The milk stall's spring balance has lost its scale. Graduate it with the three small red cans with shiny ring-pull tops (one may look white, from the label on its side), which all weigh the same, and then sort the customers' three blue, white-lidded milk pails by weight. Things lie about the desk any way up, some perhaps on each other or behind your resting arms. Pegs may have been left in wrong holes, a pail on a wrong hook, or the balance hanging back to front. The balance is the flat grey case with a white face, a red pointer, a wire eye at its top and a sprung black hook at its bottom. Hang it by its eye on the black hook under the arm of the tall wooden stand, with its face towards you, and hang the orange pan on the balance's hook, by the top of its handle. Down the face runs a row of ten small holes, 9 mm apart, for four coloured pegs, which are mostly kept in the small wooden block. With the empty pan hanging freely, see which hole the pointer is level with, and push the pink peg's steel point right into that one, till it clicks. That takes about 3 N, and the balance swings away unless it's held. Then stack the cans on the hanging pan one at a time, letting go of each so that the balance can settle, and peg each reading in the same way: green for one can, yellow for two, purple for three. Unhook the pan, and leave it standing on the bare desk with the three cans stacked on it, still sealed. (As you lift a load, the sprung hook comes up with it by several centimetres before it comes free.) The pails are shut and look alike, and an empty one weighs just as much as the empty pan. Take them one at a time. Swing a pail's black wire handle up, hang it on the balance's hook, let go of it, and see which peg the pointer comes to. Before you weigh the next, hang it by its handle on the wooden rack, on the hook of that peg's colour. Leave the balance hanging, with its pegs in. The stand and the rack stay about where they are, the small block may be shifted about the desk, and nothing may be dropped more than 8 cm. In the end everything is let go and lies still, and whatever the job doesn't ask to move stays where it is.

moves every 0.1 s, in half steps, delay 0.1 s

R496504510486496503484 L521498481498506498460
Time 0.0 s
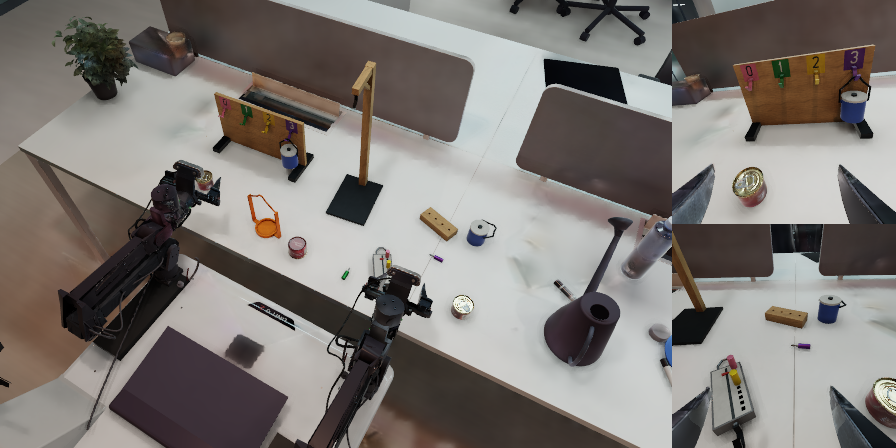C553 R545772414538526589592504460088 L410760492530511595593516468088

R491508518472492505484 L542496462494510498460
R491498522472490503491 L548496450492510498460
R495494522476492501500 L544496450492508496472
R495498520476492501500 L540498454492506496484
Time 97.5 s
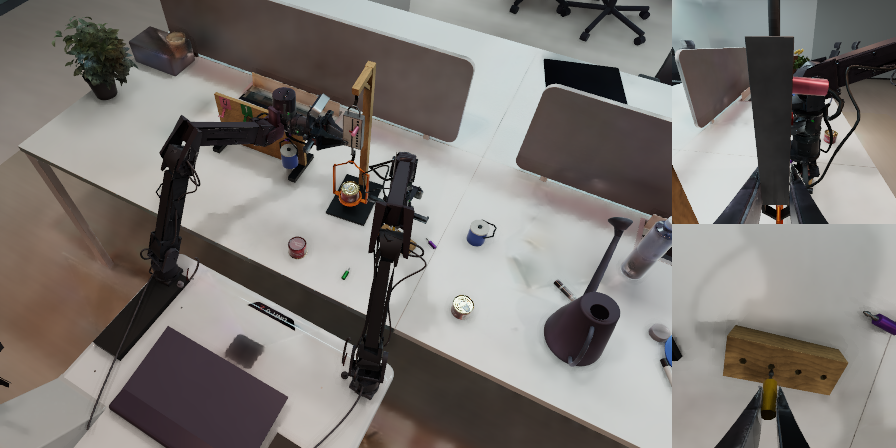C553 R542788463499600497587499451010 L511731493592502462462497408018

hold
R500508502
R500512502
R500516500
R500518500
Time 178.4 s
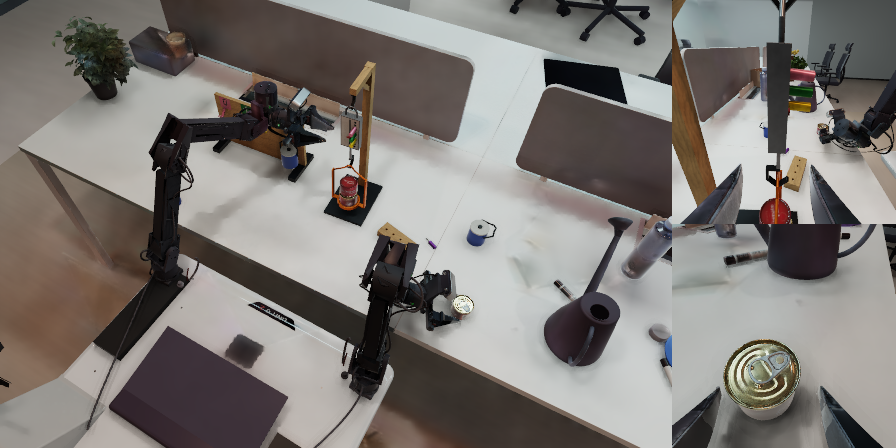C553 R581796404591541493493497400073 L498730498591501459459496409046

R514508509
R514508509
R514508509
R514508509504496502500
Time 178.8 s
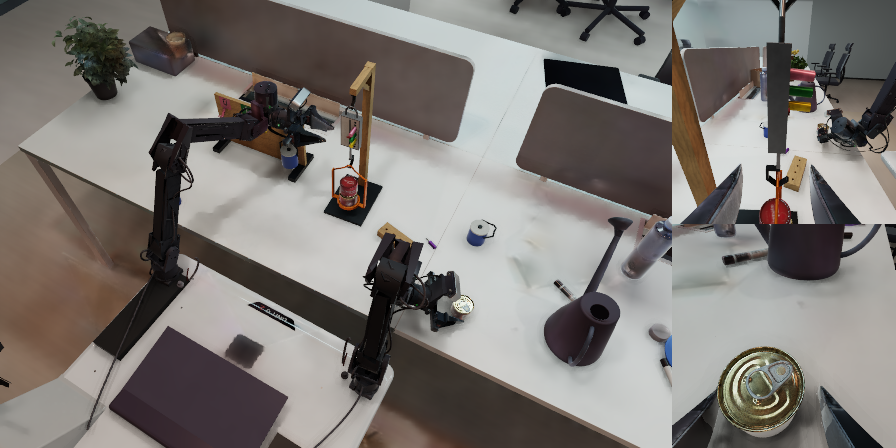C553 R585797404591541493494497400073 L498730498591501459459496409046

R514508511506496502500
R508506510506496500500
R504502510
R502500510
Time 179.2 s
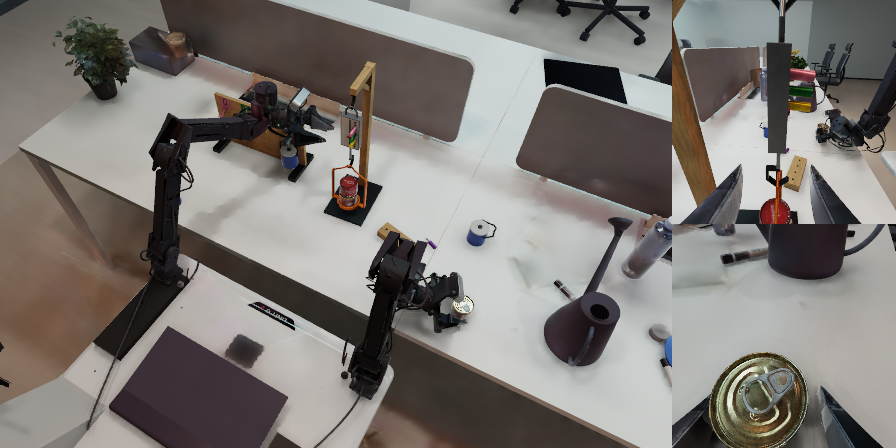C553 R586798404591541493494497400073 L498730498591501459459496409046

R500500510
R500500508
R500502508
R500500508
R500500504
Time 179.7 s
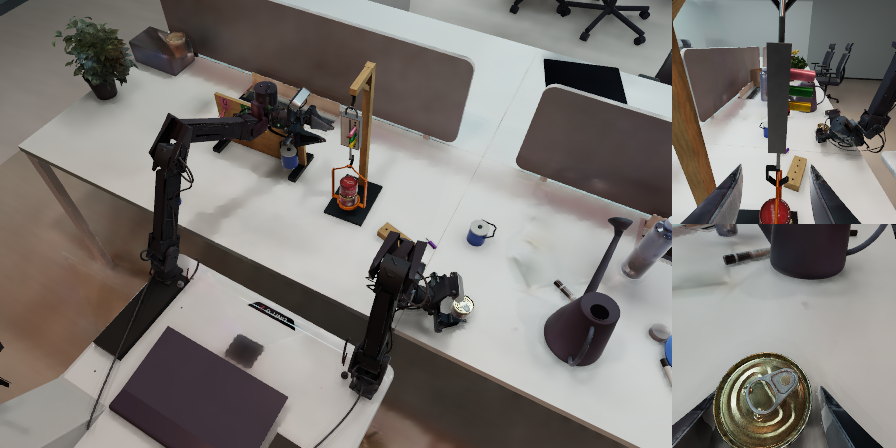C553 R586798405591541495495499400073 L498730498591501459459496409046

hold
R500500502500500502460
R500500502500500500460
R500500500500500500460
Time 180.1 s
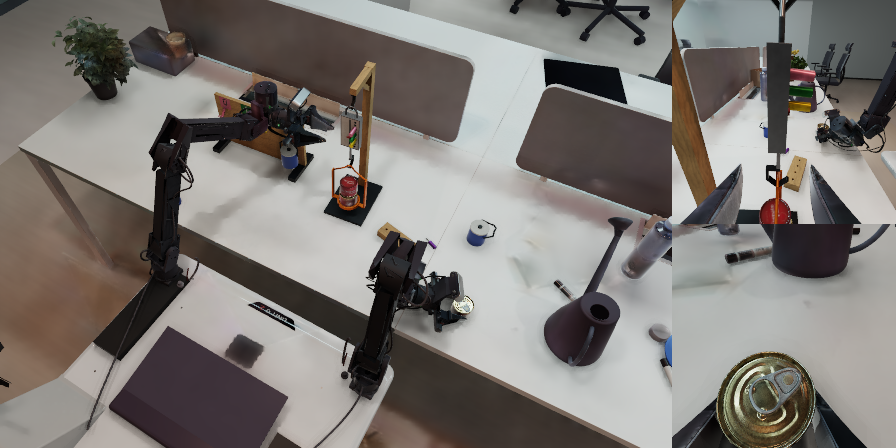C553 R586798405591542495495499400055 L498730498591501459459496409046

R500500500500500500460
R500500500500500500460
R500500500500500500460
hold
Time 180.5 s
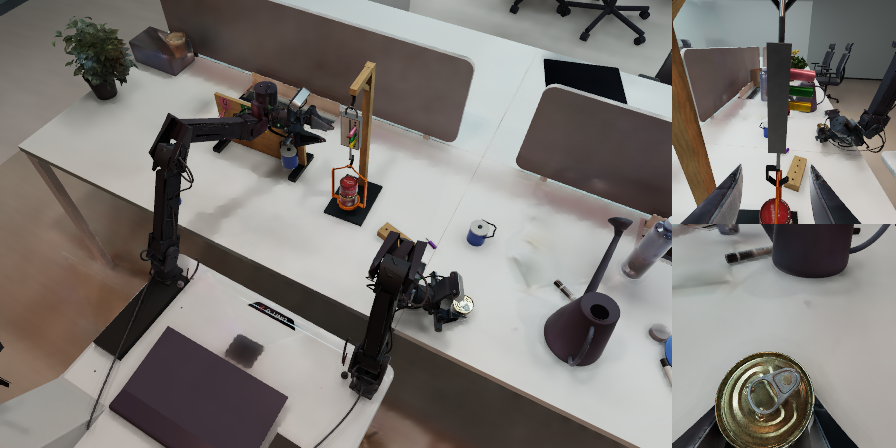C553 R586798406591542495495499400052 L498730498591501459459496409046

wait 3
R494470506
R487440511500496500490
R469444525500490500490
R452470534496486500490
R444482540496484500490
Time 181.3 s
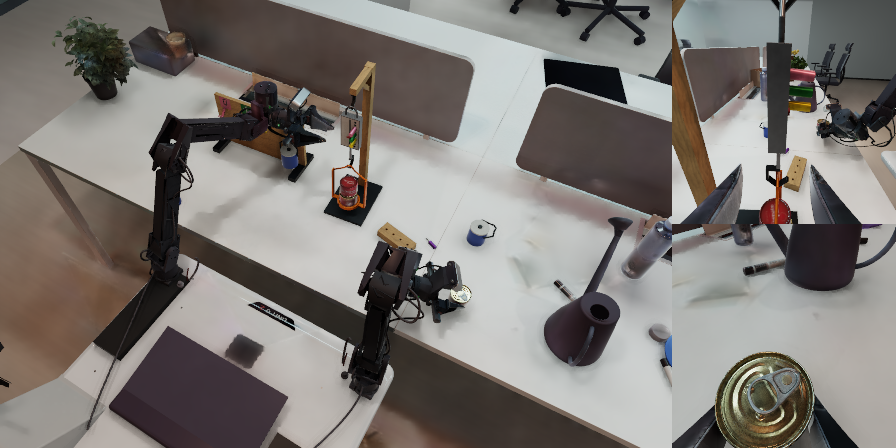C553 R582790410590543501502500400052 L498730498591501459459496409046

R463480526498492496490
R465478526500492496490
R456476534500488496490
R448472544500486496490
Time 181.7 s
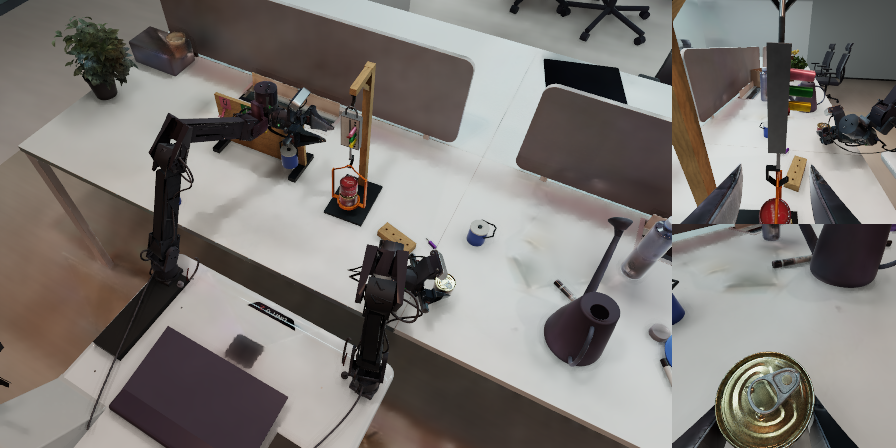C553 R573788418589544511513498401052 L498730498591501459459496409046

R465476528500492496490
R465478526500492496490
R457476532500488496490
R448470544500484496490
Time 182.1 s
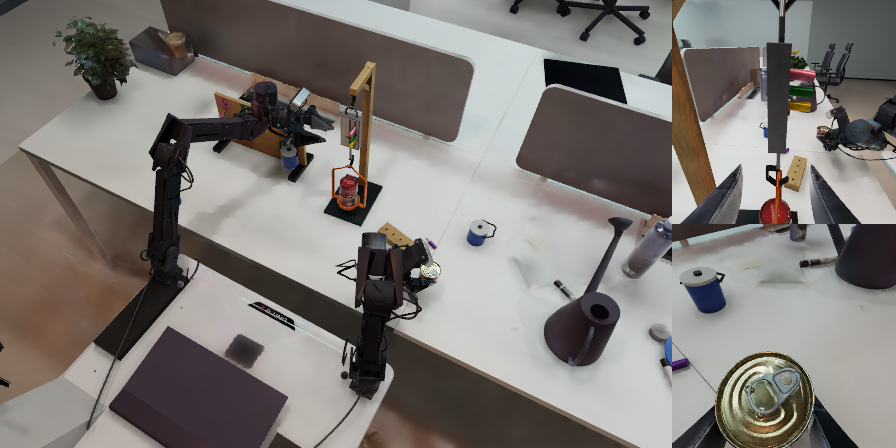C553 R563785425588544520523498403052 L498730498591501459459496409046

R467476529500490494490
R467478529500492494490
R458476536500488494490
R448472544500484496490
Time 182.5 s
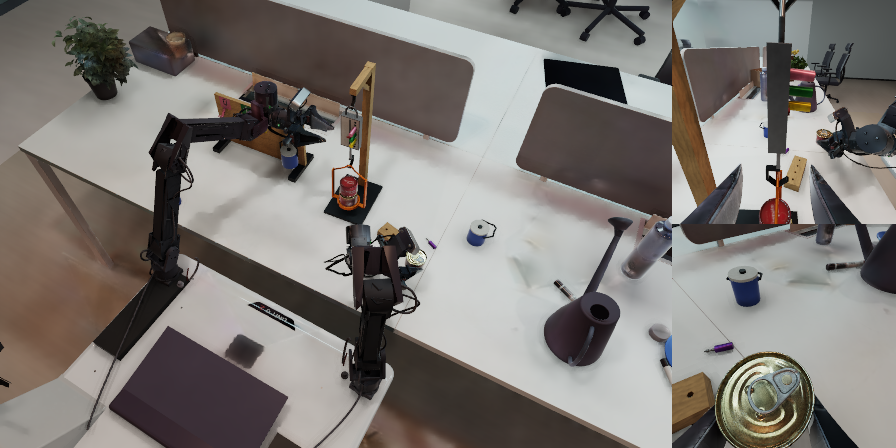C553 R553781434584544531535499406052 L498730498591501459459496409046

R465478528500490496490
R465480528498490496490
R456478538498488494490
R448474546500484494490
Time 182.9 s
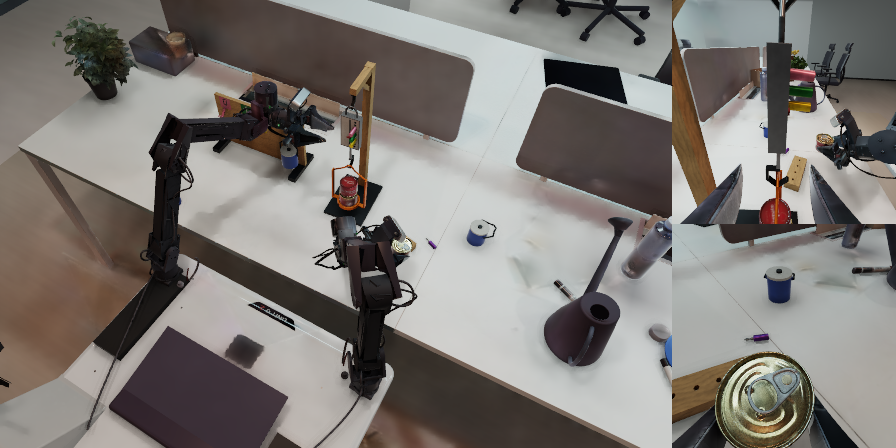C553 R545779441581544538543498410052 L498730498591501459459496409046

R465478530500490494490
R467478531500490496490
R458476538500486496490
R448474548500482496490
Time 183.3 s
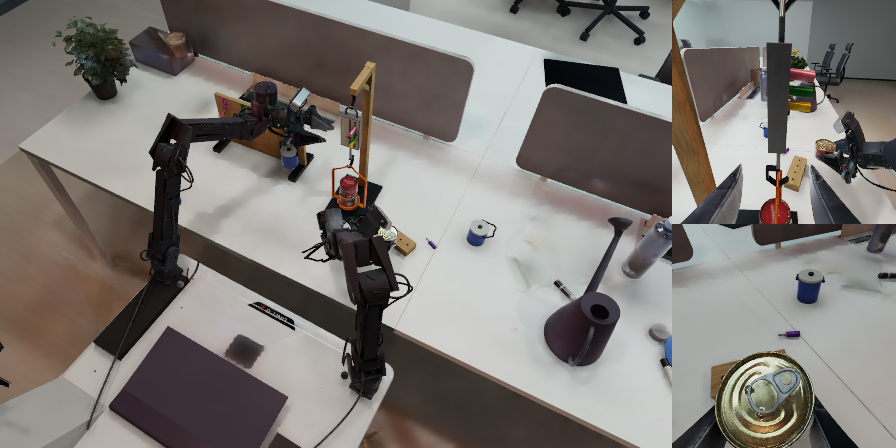C553 R536776448577544546551499414052 L498730498591501459459496409046

R460480536500488496490
R460480536500486498490
R454478542500484498490
R444476550500482498490
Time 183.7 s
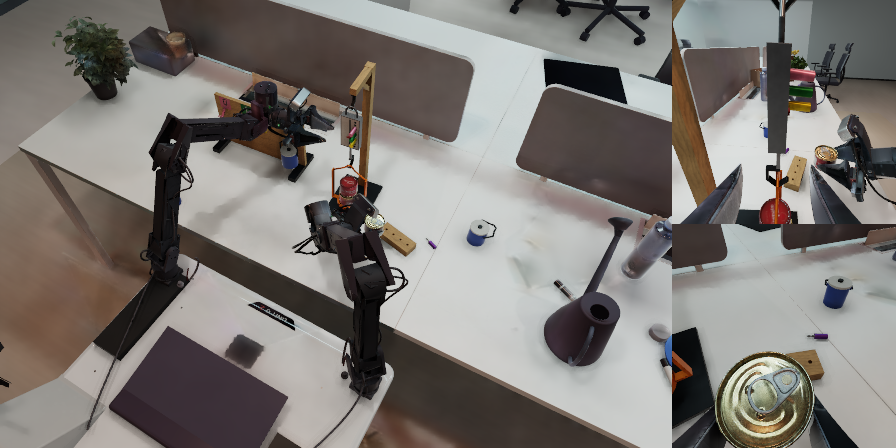C553 R528773456573543553560498420052 L498730498591501459459496409046

R458480538500486498490
R458480536500486498490
R454478542500484498490
R450478544502484500490
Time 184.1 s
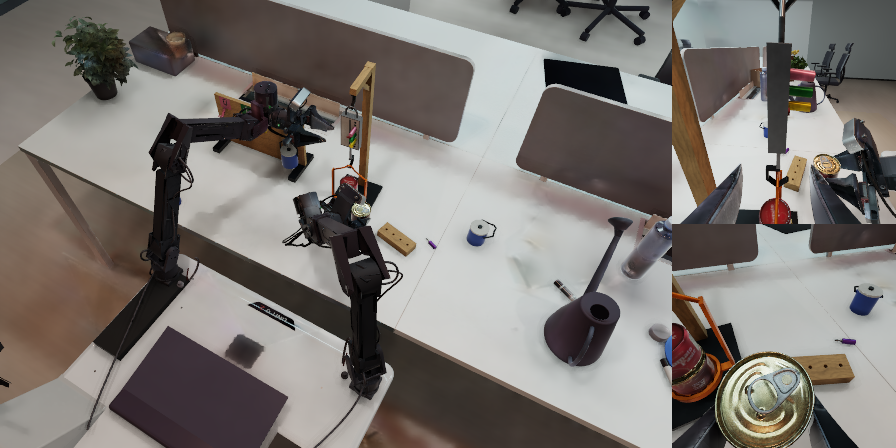C553 R517770465566544561569497428052 L498730498591501459459496409046

R458480538502486500490
R477486523502492498490
R479486519502494498490
R479486521502494500490
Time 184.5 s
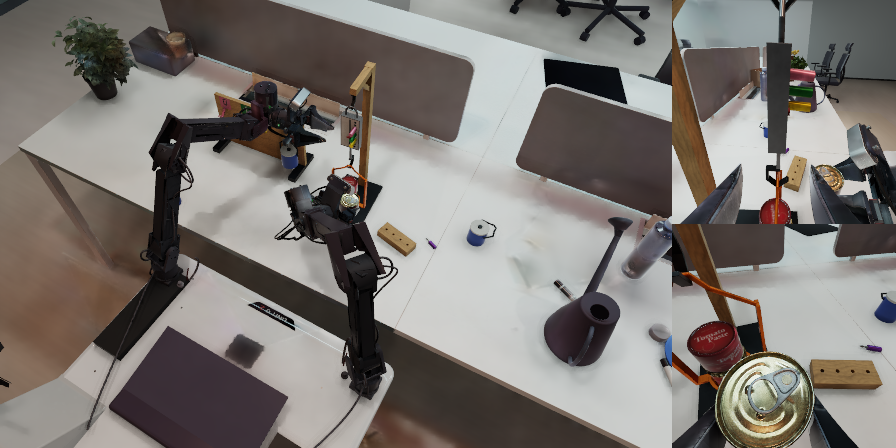C553 R512768469562544565573497432052 L498730498591501459459496409046

R479486521502494500490
R483488517500494500490
R485488513
R485488511502496498490
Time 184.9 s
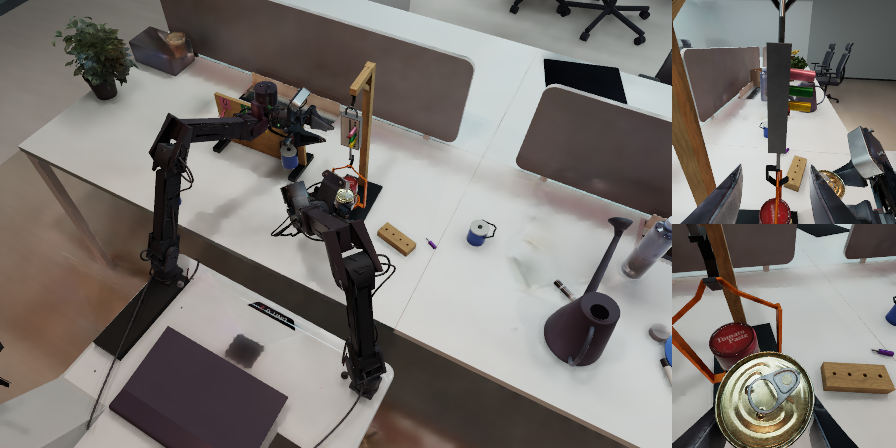C553 R508767473559544568576498435052 L498730498591501459459496409046

R487490511502496498490
R487490513502496500490
R489488514
R492490510
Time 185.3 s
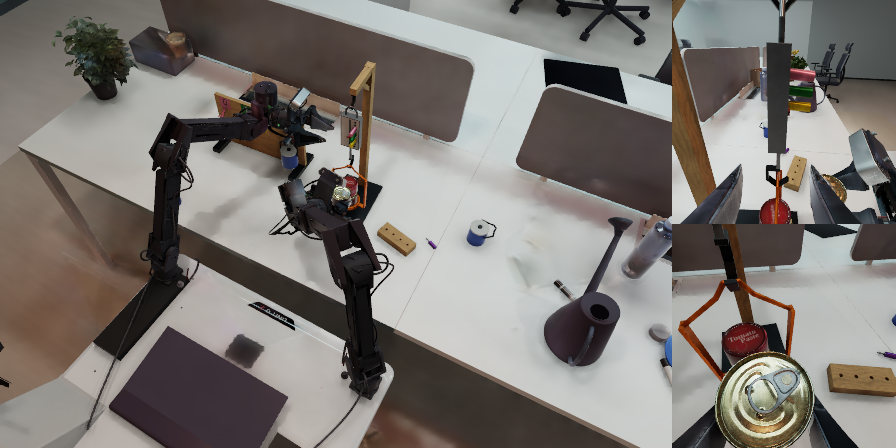C553 R506766474558544569578497437052 L498730498591501459459496409046

R496492504
R498492502
R500492502
R500492502
R500492504
R500494502
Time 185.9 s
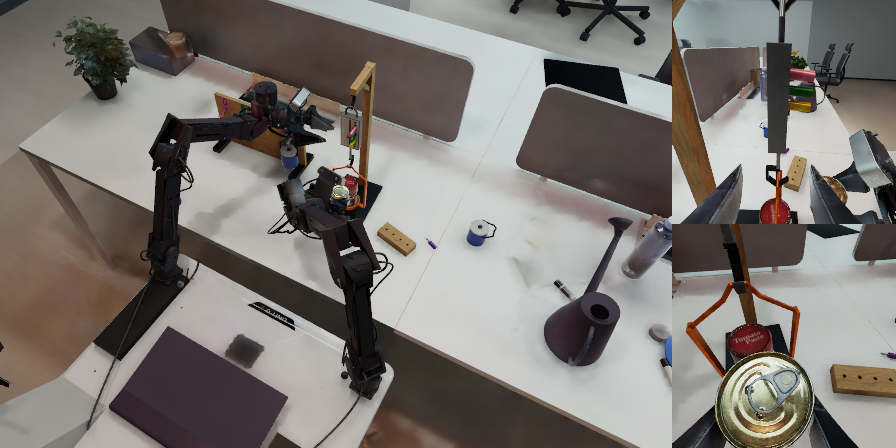C553 R505766475557544569578498437052 L498730498591501459459496409046

R500496502
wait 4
R505502526
R510506552
R519506567
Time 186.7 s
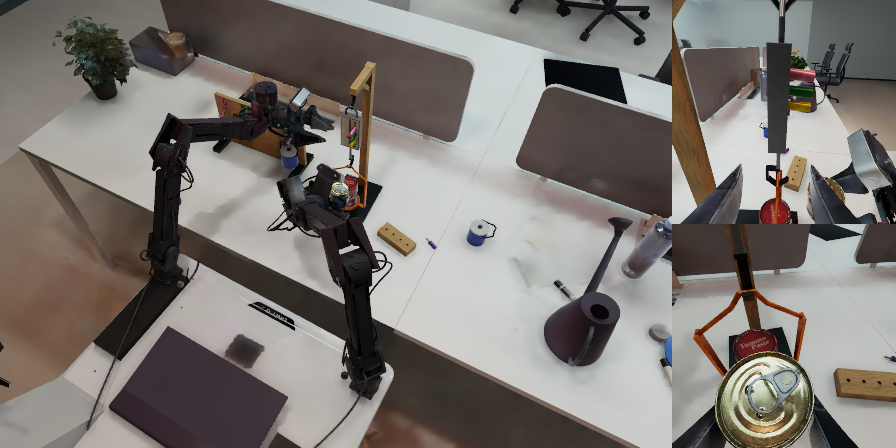C553 R506766480558543569578498437052 L498730498591501459459496409046

R525504565
R516500543
R512502537
R508502538
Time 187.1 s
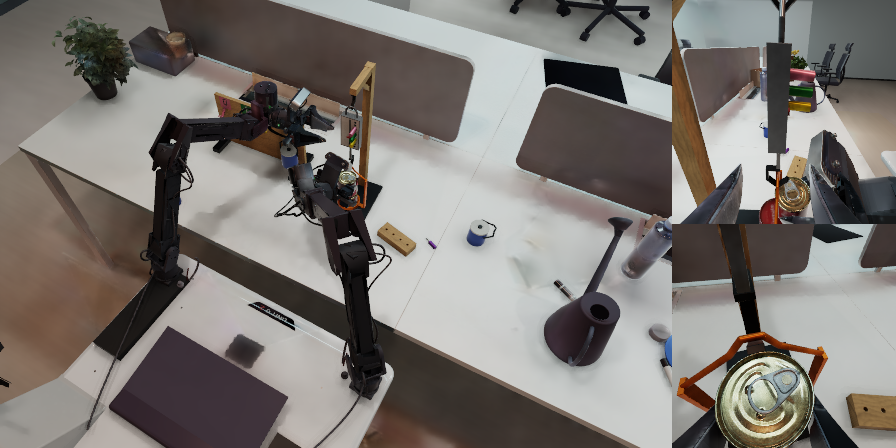C553 R510766488558543569577497436052 L498730498591501459459496409046

R512504539
R509502524
R501510512
R496518508
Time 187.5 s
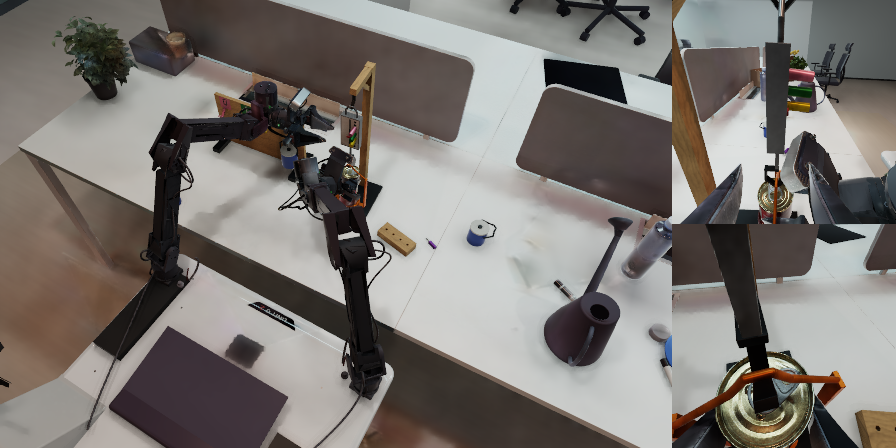C553 R513767494558543569577497436052 L498730498591501459459496409046

R496522506
R496518502
R498516502
R498516502
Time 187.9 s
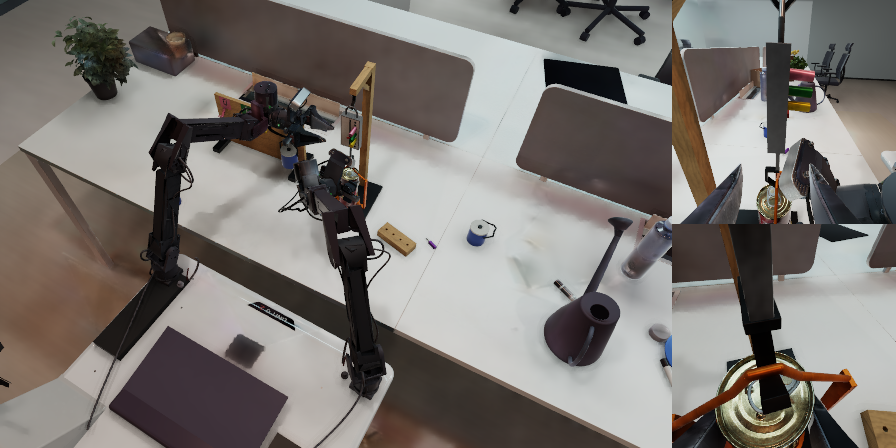C553 R513769494558543569577497437052 L498730498591501459459496409046

R498520502
R498522502
R498518502
R498512500
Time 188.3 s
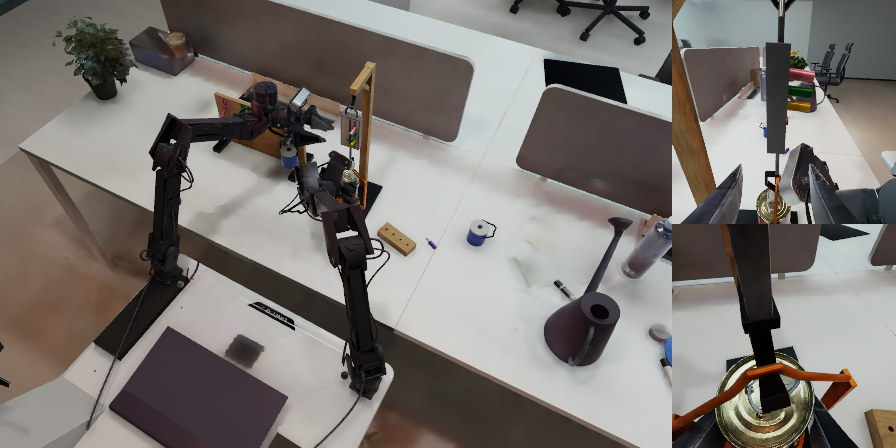C553 R512772494558543569577498437052 L498730498591501459459496409046

R498508500
R498508500
R498508500
R498508500
R498506500
R498506500
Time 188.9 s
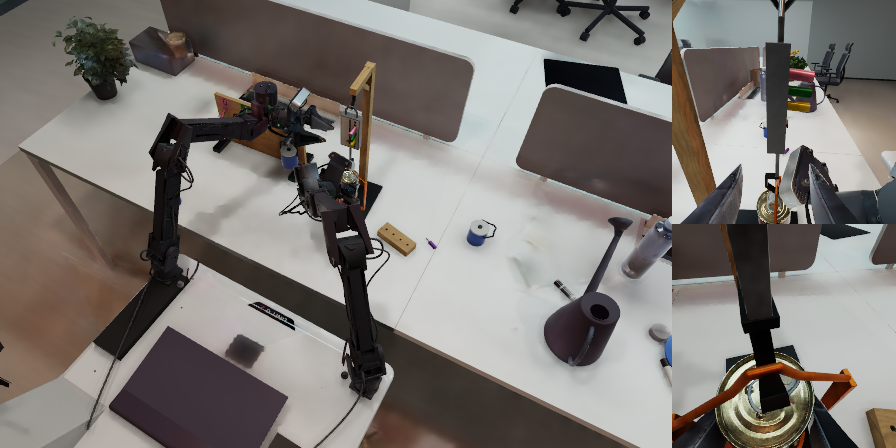C553 R512772494558543569577498437052 L498730498591501459459496409046

R500504500
hold
hold
R500500500500498500515
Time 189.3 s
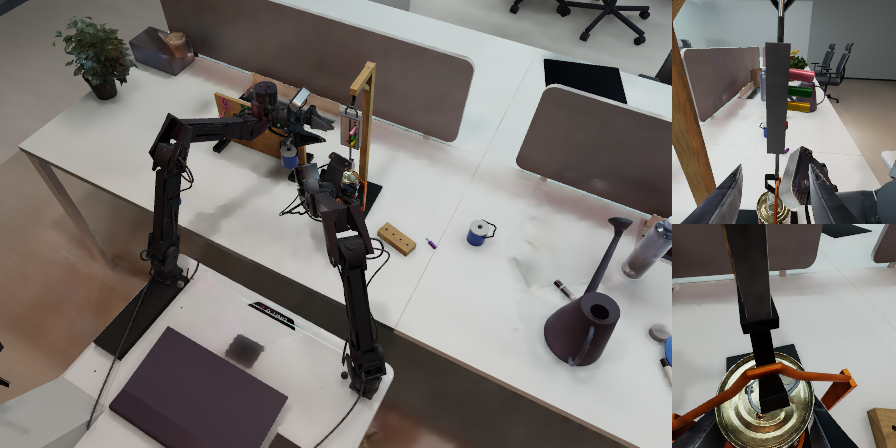C553 R512773494557544569578498437052 L498730498591501459459496409046

R498500500500498500515
R500500500500500498512
hold
hold
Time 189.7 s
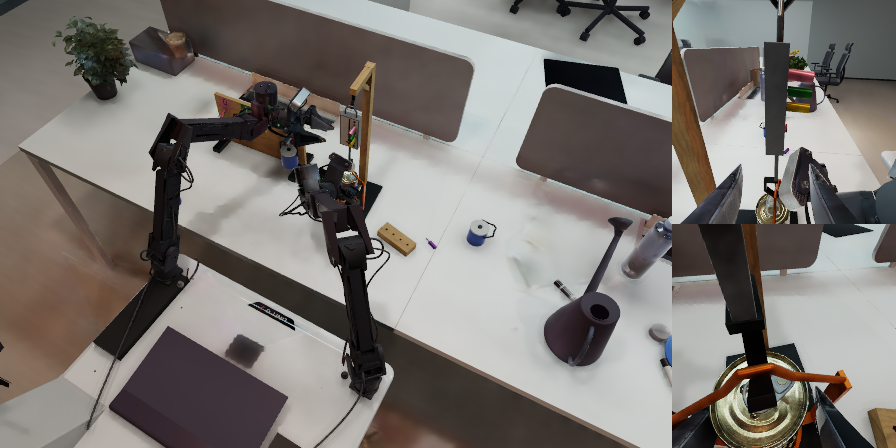C553 R512773494557544570578498437065 L498730498591501459459496409046

hold
hold
hold
hold
hold
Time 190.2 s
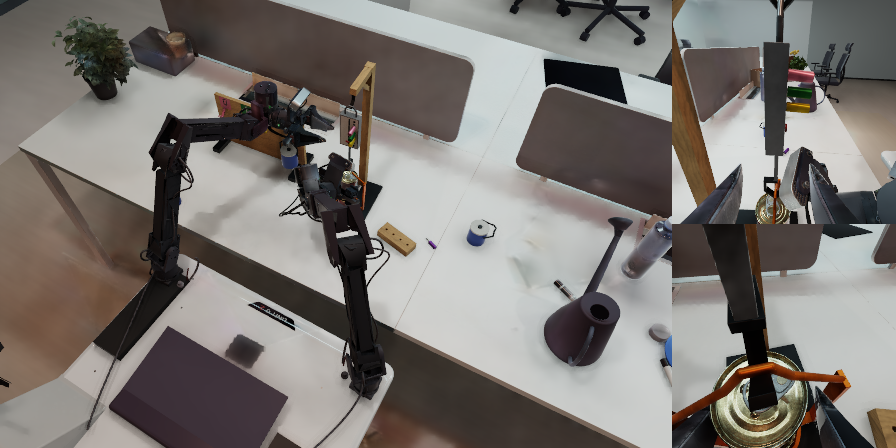C553 R512773494557543570578498437065 L498730498591501459459496409046

hold
R481494477
R462490454
R464488456
R498490452502492502500 L516500493
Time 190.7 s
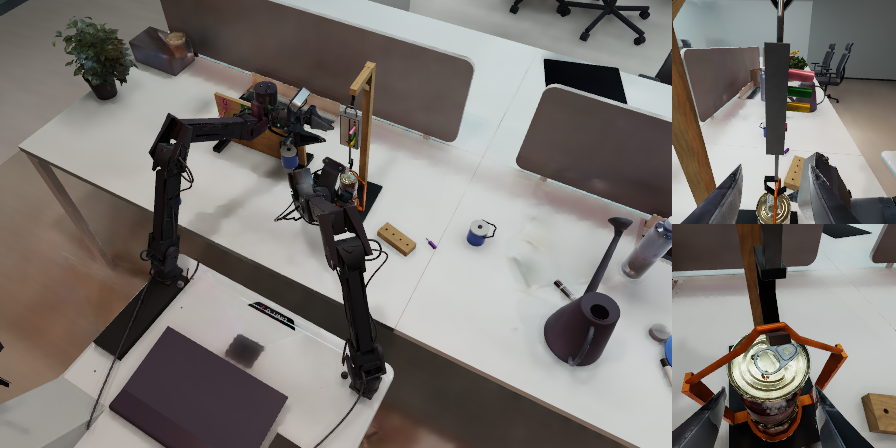C553 R507773490557543570579496439065 L498730498591501459459496409046

R529502439500484502500 L531500485
R533504437502478502500 L541500484
R534502451504472504500 L541504488
R542506460504470504500 L540506490
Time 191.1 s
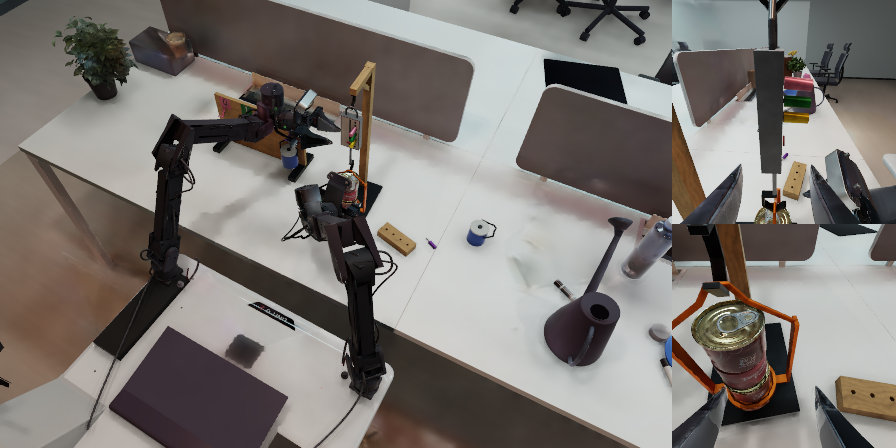C553 R512774477550544574584496446065 L503729495591501458458497409046

R550508464504468502500 L541506488
R527502481504478502500 L526506495
R525502485504476502500 L512506503
R537508476504470502500 L504506506
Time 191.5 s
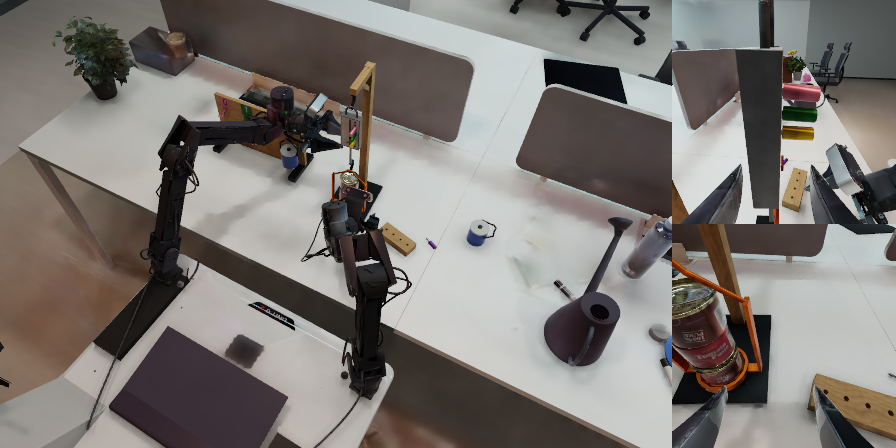C553 R521777470537545581591498459065 L509729492591501458458497409046

R554514466502468500500 L504506506
R547510470504464500500 L504506506
R545510472504462502500 L502504504
R543510474504464502500
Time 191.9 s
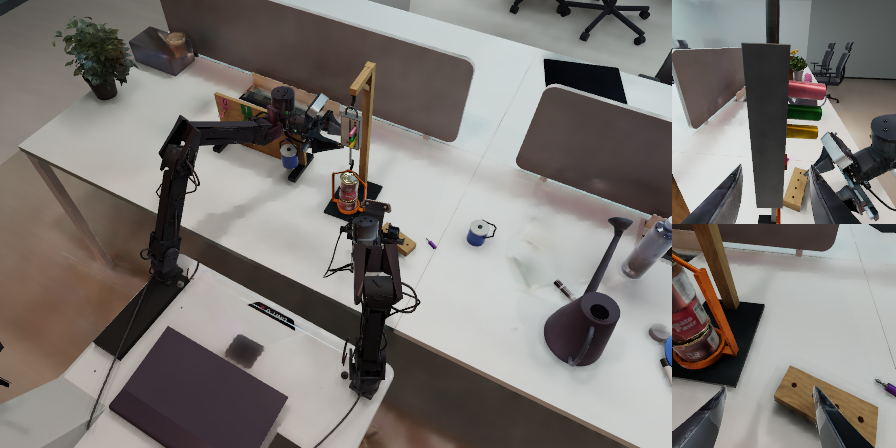C553 R532781463523545586597499475065 L509730492591501459459497409046

R543510474504462500500
R543512472504460500500
R541512472504462500500
R541516472504462500500
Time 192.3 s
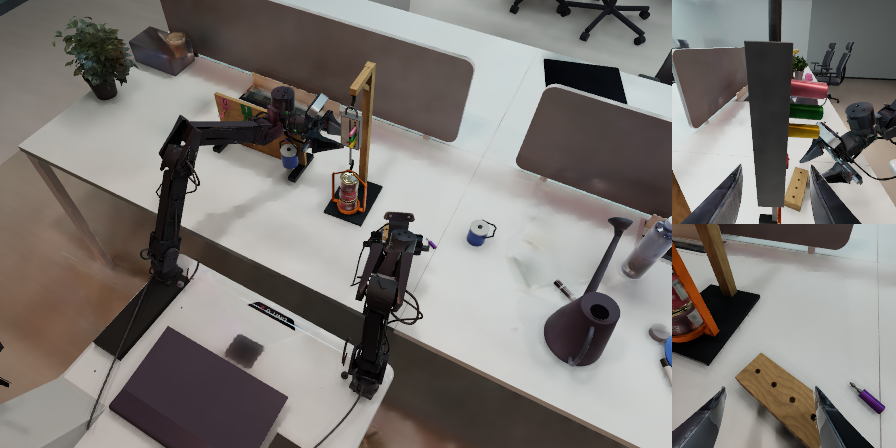C553 R544784457505545589600500494065 L509730493591501459459497409046

R545518474504460502500
R543514476504462502500
R541516474502462502500
R543520472500460502500
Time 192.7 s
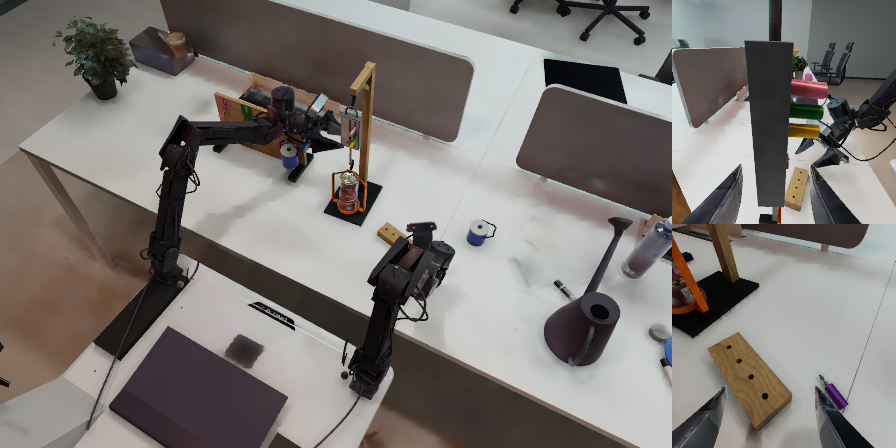C553 R556787452488543589599501513065 L509730493591501459459497409046

R539522474500462502500
R537522474502462504500
R535520477502464506500
R531514479502468506500
